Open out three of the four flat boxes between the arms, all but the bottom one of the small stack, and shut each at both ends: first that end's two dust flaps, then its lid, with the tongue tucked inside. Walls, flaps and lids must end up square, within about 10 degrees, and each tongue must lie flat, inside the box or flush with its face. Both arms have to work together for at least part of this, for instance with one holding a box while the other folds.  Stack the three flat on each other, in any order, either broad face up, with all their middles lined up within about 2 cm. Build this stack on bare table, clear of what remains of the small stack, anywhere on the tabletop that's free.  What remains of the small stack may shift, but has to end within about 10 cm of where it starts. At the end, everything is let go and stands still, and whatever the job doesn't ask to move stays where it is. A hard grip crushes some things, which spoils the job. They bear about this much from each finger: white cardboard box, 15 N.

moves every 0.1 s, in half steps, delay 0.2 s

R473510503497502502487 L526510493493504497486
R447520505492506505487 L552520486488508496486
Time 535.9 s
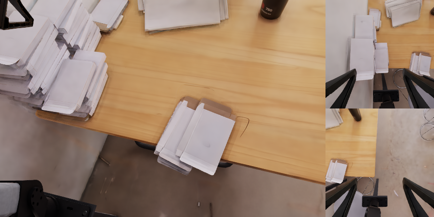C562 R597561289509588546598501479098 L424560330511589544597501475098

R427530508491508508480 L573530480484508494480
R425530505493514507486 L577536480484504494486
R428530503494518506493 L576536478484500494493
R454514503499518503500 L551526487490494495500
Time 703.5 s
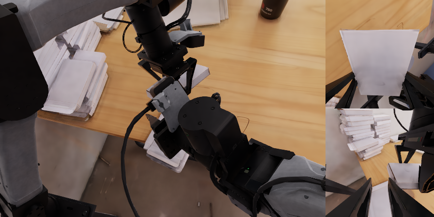C562 R484603307437541565572502569036 L494610324525590465561457433086

R508504505
R508504505
R505502504
hold
hold
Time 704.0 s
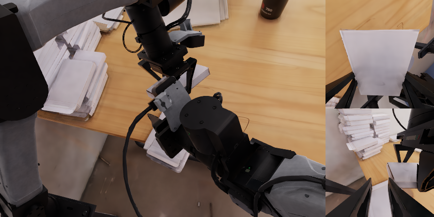C562 R485604308437542566573502568036 L494610324525590465561457433086

hold
hold
R503500501
hold
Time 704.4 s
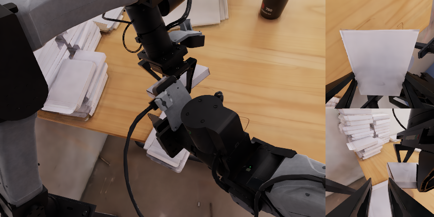C562 R485604308437542565572503569036 L494610324525590465561457433086

R504500502
R505500504
R505500504
R504498502
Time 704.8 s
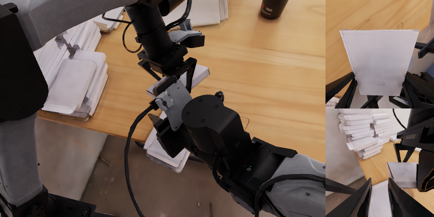C562 R485604308436542565572503569036 L494610324525590465561457433086

R502498503
R502498503
R502498503
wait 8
R501496494
R502496489
R508490479
R516486469
R521480473
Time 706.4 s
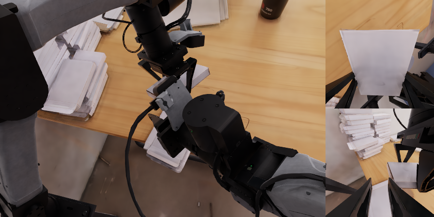C562 R486604308436542564572503570036 L494610324525590465561457433086

R522476482
R519480493
R515486498
R513488501
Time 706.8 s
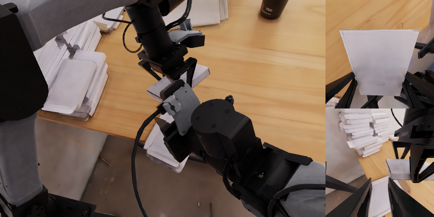C562 R489603305437543565573502569036 L494610324525590465561457433086

R504490500
R498490497
R491492496499494503500
R485494495499494503500
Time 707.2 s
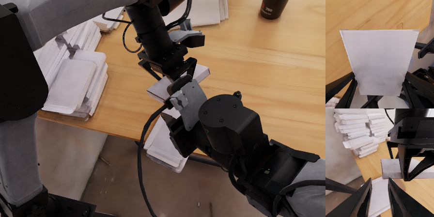C562 R492603308439543567575501567036 L494610324525590465561457433086

R482494497499494503500
R480496498499494503500
R480496498499494503500
R480490498500494504500
R480486498500494504500
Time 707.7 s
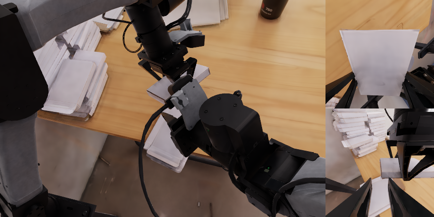C562 R492604308440544567575501567036 L494610324525590465561457433086

R480486498502494503500
R480484498502494503500
R480486498500494504500
R482484497502494506500
R485486498500494504500
R489488498 L503498498
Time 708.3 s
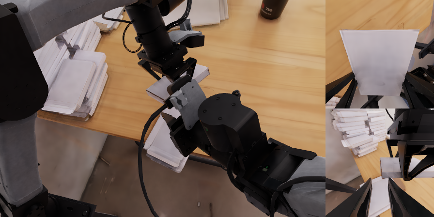C562 R492605308439544566574501567036 L494610324524591465561458433086

R493490500 L503498498
R497496499 L505498497
L505498497
L505498497
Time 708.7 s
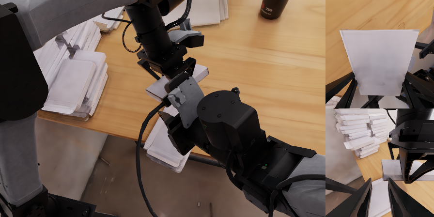C562 R491603309438542566573502568036 L494610324524591466561458433086

L505498497
R496500498 L505498497
R493500493 L503498498
R493500493 L503498498
R489500490 L503498498
R487500487 L503498498
R486500485 L503498498
R485500484 L503498498
R486500485 L503498498
R483500485
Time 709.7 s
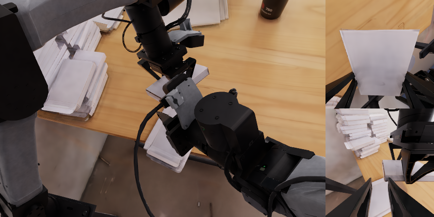C562 R490603308438542566573501568036 L494610324524591465561458432086

R482500483
R482500483
R482502483
R485502484
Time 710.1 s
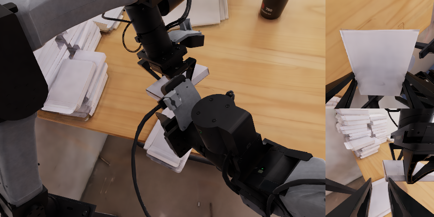C562 R489603308439542567574501567036 L494610324524591465561458433086

R486502485
R486502485
R486502485
R486502485
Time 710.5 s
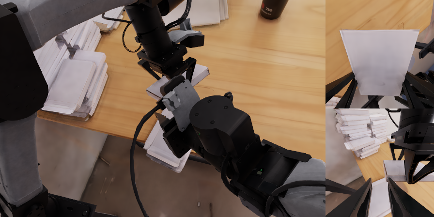C562 R489603307439542567574501567036 L494610324524591465561458433086

R487502487
R488502489
R494502494
R511506507 L491506508504502507500
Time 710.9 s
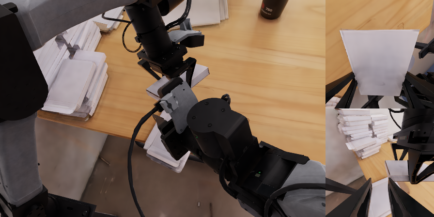C562 R487602306437542565573502569036 L495610324526590464561456434086

R516508511501508497500 L484508512508504509500
R516508511501508497500 L484510512508504509500
R514508510501508497500 L482514509505504508500
R511508507501506497500 L485512507504502507500
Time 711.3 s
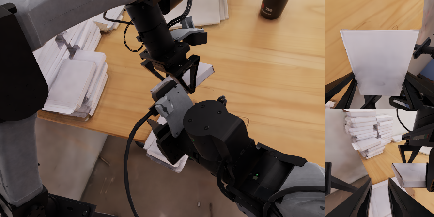C562 R485602304434542563570503571036 L496609323529588463560453435086

R510506505501506497500 L489510505503502505500
R509504504 L492508503
R507504503 L494506502
R506504501 L496506498
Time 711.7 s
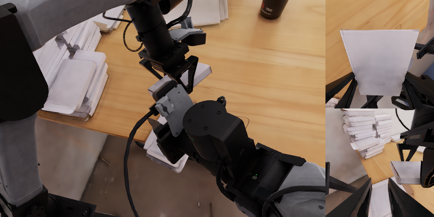C562 R486602305436542564572503570036 L495609324526590465561457433086

R504504500 L498506497
R503504498 L498504497
R503504498 L498504497
R503504498 L501504497
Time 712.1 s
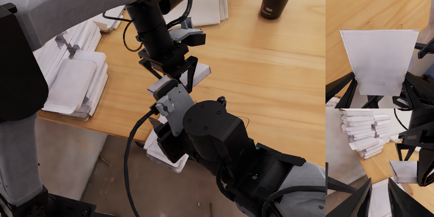C562 R486602305437542565572502569036 L495610324525590465560457433086

R503504498 L501504497
R503504498
hold
hold
hold
